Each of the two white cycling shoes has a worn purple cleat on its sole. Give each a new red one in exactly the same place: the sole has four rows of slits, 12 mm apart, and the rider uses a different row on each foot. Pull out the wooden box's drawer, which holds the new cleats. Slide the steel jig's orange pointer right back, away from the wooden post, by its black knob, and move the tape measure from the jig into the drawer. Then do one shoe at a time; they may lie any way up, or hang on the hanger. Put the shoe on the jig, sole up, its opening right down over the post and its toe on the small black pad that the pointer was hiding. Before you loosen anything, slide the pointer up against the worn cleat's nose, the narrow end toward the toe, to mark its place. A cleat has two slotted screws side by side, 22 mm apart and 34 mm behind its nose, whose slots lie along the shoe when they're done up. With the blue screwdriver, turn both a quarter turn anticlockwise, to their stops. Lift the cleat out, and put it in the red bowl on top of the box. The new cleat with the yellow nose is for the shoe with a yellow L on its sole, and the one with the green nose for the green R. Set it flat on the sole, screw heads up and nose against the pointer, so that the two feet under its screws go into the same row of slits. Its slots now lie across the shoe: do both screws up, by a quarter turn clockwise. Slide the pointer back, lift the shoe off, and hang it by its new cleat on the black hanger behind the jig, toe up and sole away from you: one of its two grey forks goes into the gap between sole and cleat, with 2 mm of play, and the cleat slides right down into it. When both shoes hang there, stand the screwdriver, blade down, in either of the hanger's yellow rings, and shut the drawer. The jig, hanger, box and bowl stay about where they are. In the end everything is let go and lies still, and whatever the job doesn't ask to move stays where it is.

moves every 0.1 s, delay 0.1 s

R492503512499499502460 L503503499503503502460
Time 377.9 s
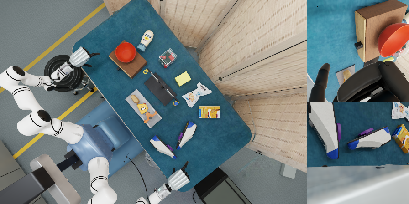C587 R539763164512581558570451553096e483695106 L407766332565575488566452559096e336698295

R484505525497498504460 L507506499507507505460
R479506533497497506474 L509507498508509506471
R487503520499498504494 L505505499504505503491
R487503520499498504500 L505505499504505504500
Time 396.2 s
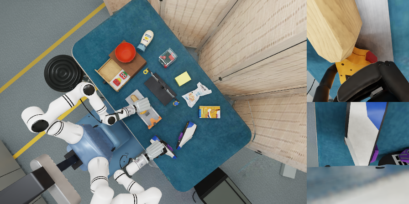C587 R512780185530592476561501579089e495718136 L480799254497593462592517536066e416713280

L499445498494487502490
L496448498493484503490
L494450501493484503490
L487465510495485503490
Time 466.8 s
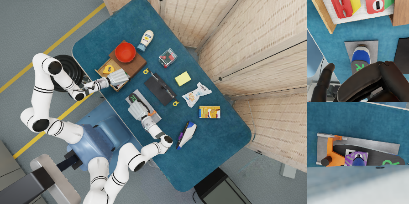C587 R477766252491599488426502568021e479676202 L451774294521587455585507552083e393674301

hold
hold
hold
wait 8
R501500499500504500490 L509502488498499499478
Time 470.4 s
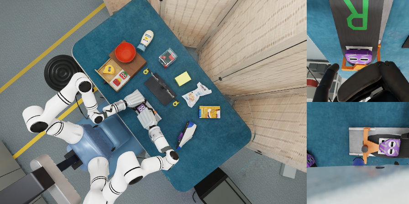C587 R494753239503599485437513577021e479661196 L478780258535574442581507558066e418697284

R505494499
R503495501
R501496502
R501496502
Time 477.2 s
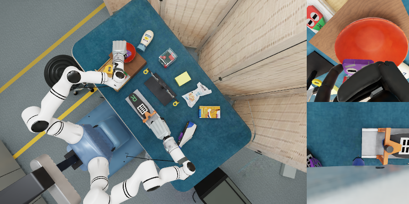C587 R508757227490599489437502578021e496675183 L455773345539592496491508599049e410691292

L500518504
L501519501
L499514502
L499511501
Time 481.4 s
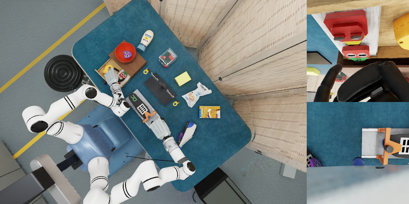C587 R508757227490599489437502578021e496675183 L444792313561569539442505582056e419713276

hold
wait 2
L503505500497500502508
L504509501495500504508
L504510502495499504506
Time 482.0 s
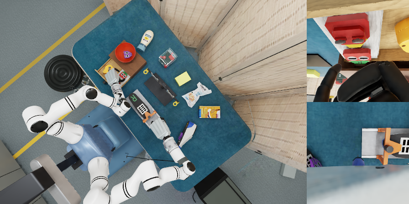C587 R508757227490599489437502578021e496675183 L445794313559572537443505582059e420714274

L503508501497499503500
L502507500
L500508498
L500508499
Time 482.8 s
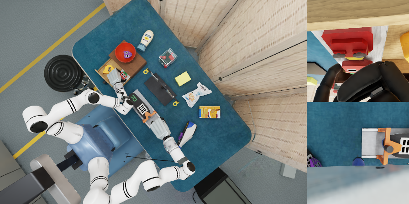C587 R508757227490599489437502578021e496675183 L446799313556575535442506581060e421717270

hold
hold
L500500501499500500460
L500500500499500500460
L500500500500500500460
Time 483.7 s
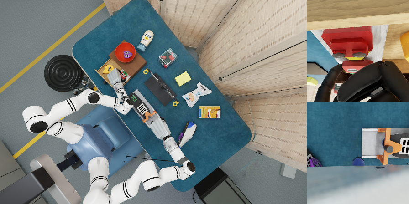C587 R508757227490599489437502578021e496675183 L446799313556576534442507581050e421717270

L500492501496499504490
L500492501496499503490
L497495496
L493496493
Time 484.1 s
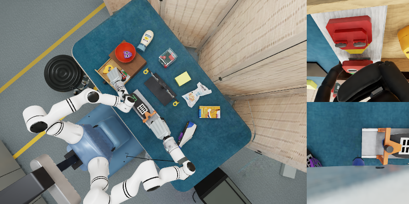C587 R508757227490599489437502578021e496675183 L446797313552580530442508581050e422714272

L491487490501500500490
L492476492502500499490
L500474487501506497490
L506479482500512497490
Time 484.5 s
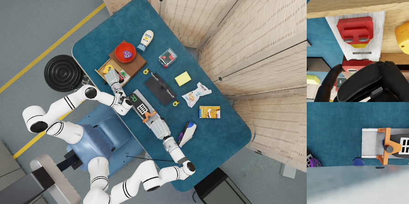C587 R508757227490599489437502578021e496675183 L444790309554578531443508582050e421710276

L513484477500517497490
L516485475500519496490e505483502
L518486474500520497490e507482499
L518487474500521497490
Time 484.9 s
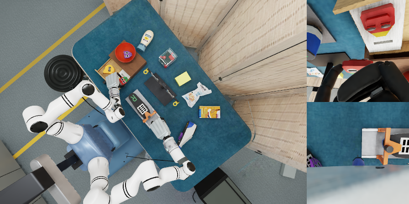C587 R508757227490599489437502578021e496675183 L449784300564575517463511592050e420704279

L518488474500521496490
L517488475501520496490
L518488476501520496490
L517490477500520496490e506484495
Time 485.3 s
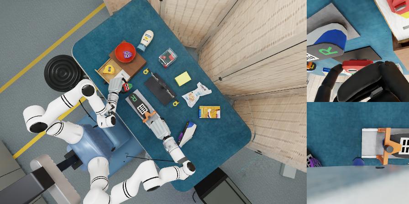C587 R508757227490599489437502578021e496675183 L456779289570571497492512599050e422699279

L517492477500520496490e506484496
L516494477500521497490
L515495478500520496490
L515496480500520496490
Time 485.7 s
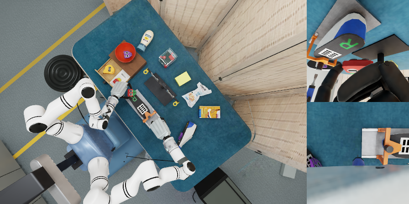C587 R508757227490599489437502578021e496675183 L462776279570567477521512597050e424695277

L514499480500520496490
L514500481500520496490
L513502481500520496490
L512503482500520496490
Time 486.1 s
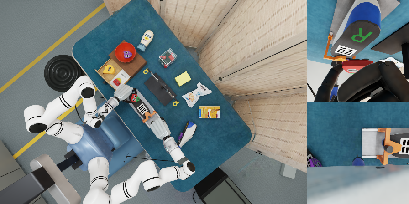C587 R508757227490599489437502578021e496675183 L468775271565563457548510587050e423693278

L511505483500520497490
L511505484500520496490
L510505486500518496490
L508505489501515497490
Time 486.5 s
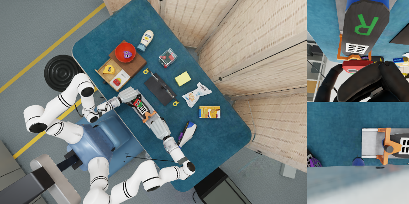C587 R508757227490599489437502578021e496675183 L473777263553559440571507570050e422692280

L507504491501512498490
L504502495500507499490
L504501497500506499490
L504501497500506498490
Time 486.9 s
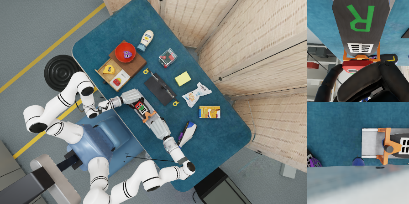C587 R508757227490599489437502578021e496675183 L475779259545558432581505558050e421692281

L504502496501507498490
L504502495501507499490
L504502494500507499490
L504502496500506499490e495502505
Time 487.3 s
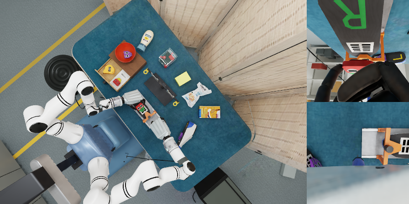C587 R508757227490599489437502578021e496675183 L477779257540557428586503550050e421692282

L502501499e496502505
hold
hold
hold
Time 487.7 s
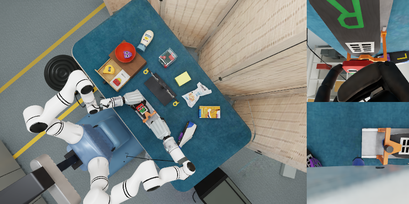C587 R508757227490599489437502578021e496675183 L477780256537557427588503547050e421692282

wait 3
L502504499506499504490
L503509498513499509490
L503509494511500509490
L502510495509500508490
L501507498505499504490
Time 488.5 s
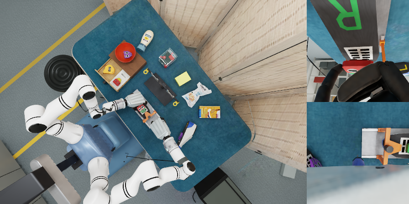C587 R508757227490599489437502578021e496675183 L478783256531571437588504548050e425689276

L500505497
L499507500
L499506501
L499505501
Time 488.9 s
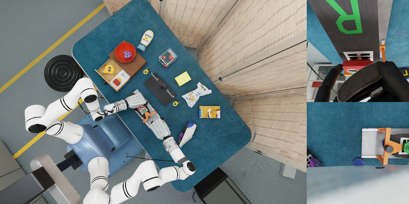C587 R508757227490599489437502578021e496675183 L479785255530573439587505548050e427690273

L500505500
L499506500
L499506499
L500504499
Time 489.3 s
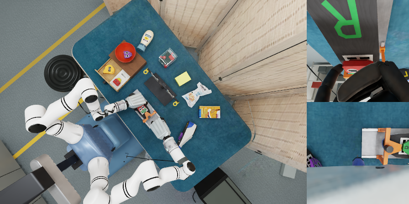C587 R508757227490599489437502578021e496675183 L479786255530573439587504549050e427692273

L501501498
hold
hold
hold
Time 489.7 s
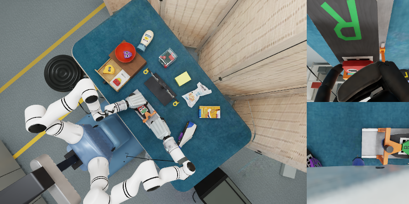C587 R508757227490599489437502578021e496675183 L479787255530574439587504549050e427692273

hold
hold
L500501499500501500519
L500500499500501500519
R491502512500501495490 L499493500500500501515
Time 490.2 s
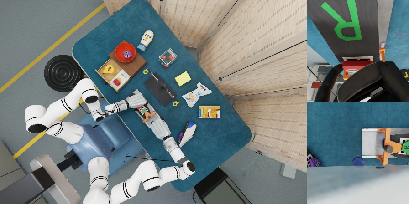C587 R508757227490599489437502578021e495675184 L479787255530574439587504548052e427692273

R481504523501501491490 L499485502500500501505
R475503528501501490490 L500480503
R485502516500501494490 L499488502
R482499515501503494490 L493492509502499501500
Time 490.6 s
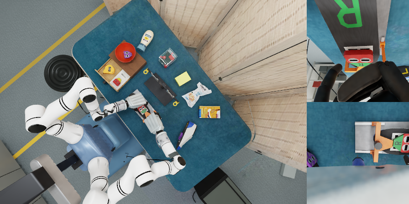C587 R502759235502600490438509578021e487668191 L479782255529574439588505548055e426687274

R479499520502505491490 L487493517503499502500
R469497524502505492490 L485491524503499502500
R482498513501503495490 L490495516
R480499511499503496490 L488497517502499501500
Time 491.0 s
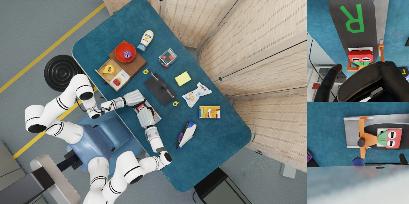C587 R493758243513599493443513581021e477661197 L475779260528576441587505549055e424682276

R478499517498505493490 L483497522503499502500
R467498522497504493490 L479496530504499503500
R479501511497502496490e478489505 L488496519502499502500
R480506510494499496490e478493505 L486497519502499502500
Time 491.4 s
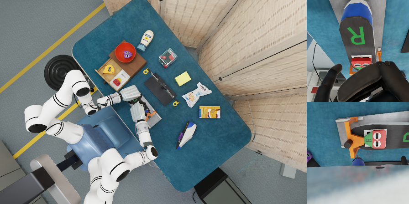C587 R484757250521597490448520583021e465655202 L470777268527578444587506549056e421679280

R479509515491499495490 L481496524503500503500e485492515
R471508521491497494490 L479496529504499503500
R483512514494497495490 L479496529504498503500
R492514507498498497490 L478496528504499503500
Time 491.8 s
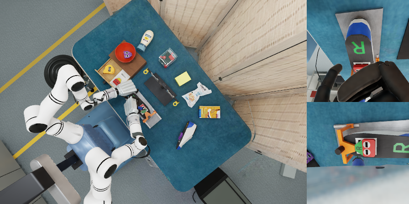C587 R476761256526594479449532580021e454654205 L464775277525581447586506550056e416676285

R498515502498500499490 L480496527503499503500
R498509501 L487498516
R500504501 L489499513502499502500
L489499513
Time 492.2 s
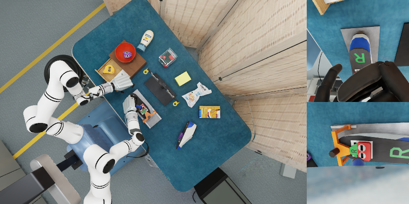C587 R474765257528593477448534578021e452657207 L458774286523584451586507551056e412672289

L489498515
L490498512501500501500
L492499510502500502500
L493500508
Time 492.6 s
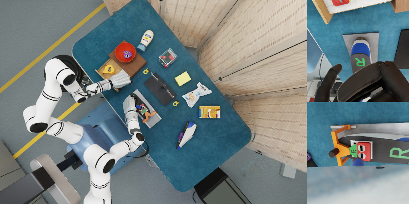C587 R474765257528593477448534578021e452657207 L455773290522585452586507551056e409670290

L493499508
L493499508
L493499508501499501500
L494500506
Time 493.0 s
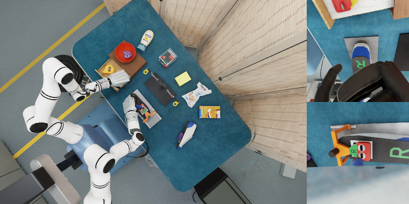C587 R474765257528593477448534578021e452657207 L453773292521586453586507551056e407669291

L496500504
L497500503
L498500502
L498500502
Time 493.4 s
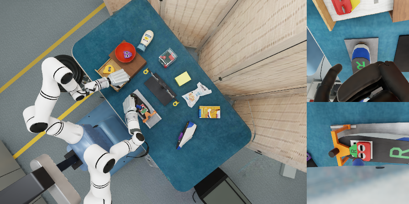C587 R474765257528593477448534578021e452657207 L452773293521586453585507552056e407669291

L498500502
L498500502
L498500501
hold
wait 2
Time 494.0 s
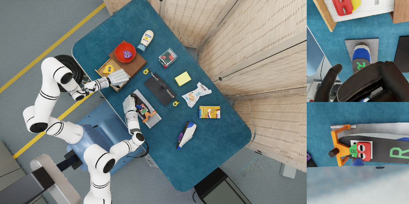C587 R474765257528593477448534578021e453657207 L452773294521586453585508552056e407669291

hold
R502499501502500505490
R504498501504500510490
R506497501505500512490
R506496501505500513490
R510496499506500515490
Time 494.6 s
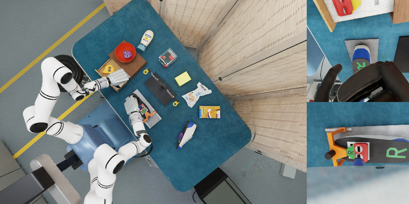C587 R475765257515597482445523580021e462660206 L452773294521586453585508552056e407669291

R514497498506499517490
R511498498504500511490
R509499499503500508490
R505499498503499510490
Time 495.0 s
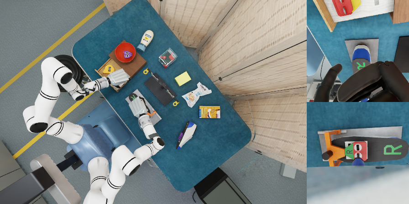C587 R480764256496599489442507581021e476667202 L452773294521586453585508552056e407669291

R509500498503499510490
R505500498502499508490
R502501499502499503490
R499502500
